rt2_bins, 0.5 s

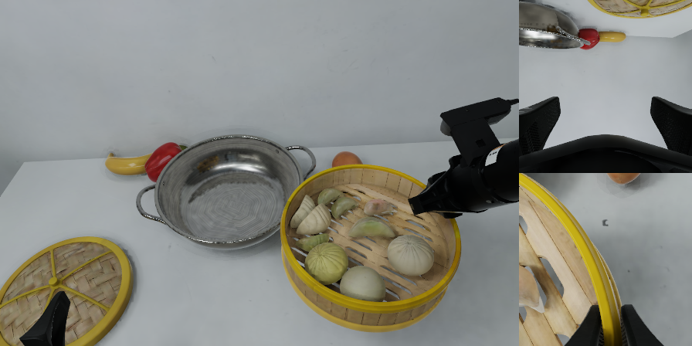R 339 -198 166, 49 22 -84, 36 -93 -4, 8. L 183 299 193, 98 4 -20, -4 100 -3, 100. Camera 9 7 551, 72 5 -70, 1 -100 -7

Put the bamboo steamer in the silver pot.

0 147 147 129 129 128 123 255 128 128 128 128 128 128 0
